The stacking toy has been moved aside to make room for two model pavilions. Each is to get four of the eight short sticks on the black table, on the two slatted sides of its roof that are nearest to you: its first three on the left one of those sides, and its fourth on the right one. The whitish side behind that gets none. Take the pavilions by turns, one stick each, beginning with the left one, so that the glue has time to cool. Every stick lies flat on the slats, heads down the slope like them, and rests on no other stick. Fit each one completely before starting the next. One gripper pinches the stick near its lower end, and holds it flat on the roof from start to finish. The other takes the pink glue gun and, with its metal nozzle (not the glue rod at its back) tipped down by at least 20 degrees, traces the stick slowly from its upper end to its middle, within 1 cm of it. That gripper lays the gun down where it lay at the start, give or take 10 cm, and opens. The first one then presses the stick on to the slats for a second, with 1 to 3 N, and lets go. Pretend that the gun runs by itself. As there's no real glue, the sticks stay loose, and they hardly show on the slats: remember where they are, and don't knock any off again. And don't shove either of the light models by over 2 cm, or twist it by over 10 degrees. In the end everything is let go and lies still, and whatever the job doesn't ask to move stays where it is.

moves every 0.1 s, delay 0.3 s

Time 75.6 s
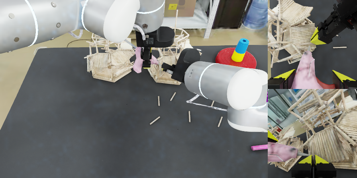C548 R526646408460552576584554507003e661609302 L510634406505597523491523403066e428539300

L472494482502489491490
L468507480502486490490
L475514484500491495490
L473519486499492495490
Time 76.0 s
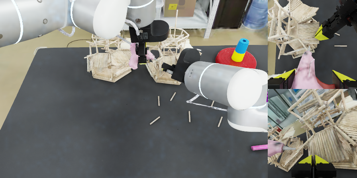C548 R526646408460552576584554507003e661609302 L506628406509596526500526404066e423536297

L473517488501488491490
L475515489500491494490
L471519489500491495490
L473517490502488491490
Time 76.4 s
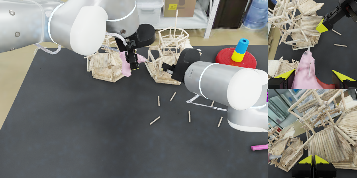C548 R526646408460552576584554507003e661609302 L497631402516594531519528406066e413533292

L477517489500492494490
L472521488499491495490
L473517489501487492490
L477516490500491494490
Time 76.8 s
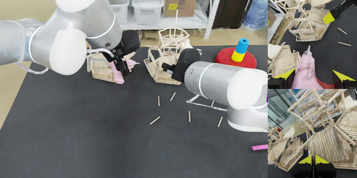C548 R526646408460552576584554507003e661609302 L488636399521591537535528411066e404532289

L473519489500491494490
L472518490502487491490
L476517489500491495490
L473521488499491495490
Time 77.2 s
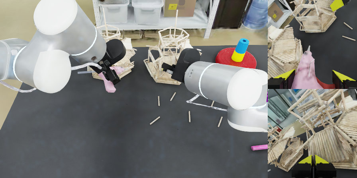C548 R526646408460552576584554507003e661609302 L479641396524588542550526417066e398533288

L473517490502488491490
L476518490500491495490
L472522488499490495490
L473517490502488491490
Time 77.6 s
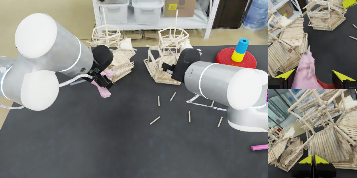C548 R526646408460552576584554507003e661609302 L471644393527583549565522427066e394533286

L476519489499492495490
L474524489499490495490
L475519492502487491490
L479523490499492495490
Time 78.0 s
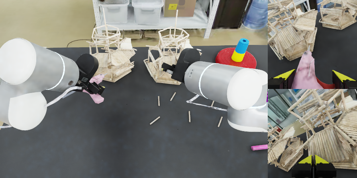C548 R526646408460552576584554507003e661609302 L462650390528579555576516438066e391535287

L481529491498492496490
L486523496501491494490
L485529493500492496490
L489523494498495498490
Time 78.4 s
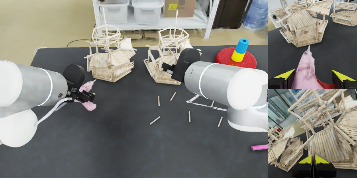C548 R526646408460552576584554507003e661609302 L453655388527575560586509450066e390538289

L493519496498496498490
L494514499500496497490
L494516498500496498490
L495515498499496498490
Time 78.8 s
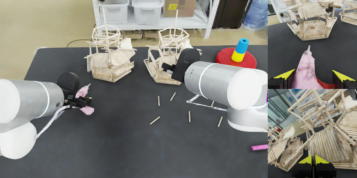C548 R526646408460552576584554507003e661609302 L449662387526572564591504458066e392542294

L497513498
L497510498499498499490
L498508499
L499509499
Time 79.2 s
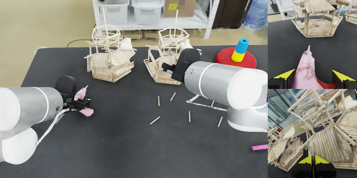C548 R526646408460552576584554507003e661609302 L447666387525571566593501463066e393544297

L499509499500499499490
L498508500
L499507500499500500521
L499503501500500500521
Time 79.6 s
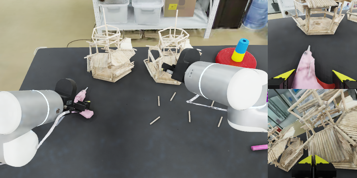C548 R526646408460552576584554507003e661609302 L446668386525571566593500464066e394546299

L500501502500500500517
hold
hold
hold
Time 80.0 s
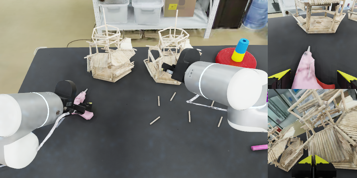C548 R526646408460552576584554507003e661609302 L446669386525570566594500465083e394548300

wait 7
R499500500499500500500
R499500500498499500500
R500500500497498499500
R500499501497498499500
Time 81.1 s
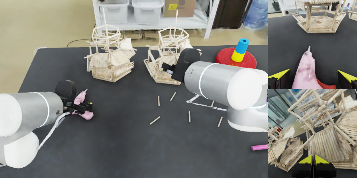C548 R526646408460552576584555507003e661608302 L446670386525571566594500465084e394548300

R501499501497498499500
R500499500497497500500
R500499501496497500500
R501499501496498500500
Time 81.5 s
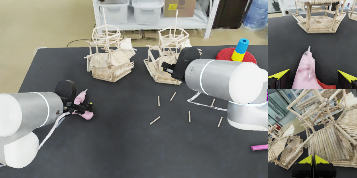C548 R526646408459555573584554507003e661607303 L446670386525571566594500465084e394548300

R501498501497498499500
R500498501497498499500
R500498501496498500500
R499498500496497500500
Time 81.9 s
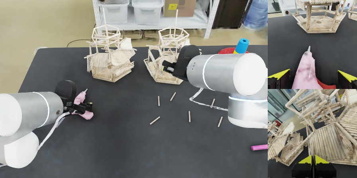C548 R526647408456559568584554507003e661604303 L446670386525571566594500465084e394548300

R500498500497497499500
R500498500497498499500
R499498500496498500500
R499498500496497500500
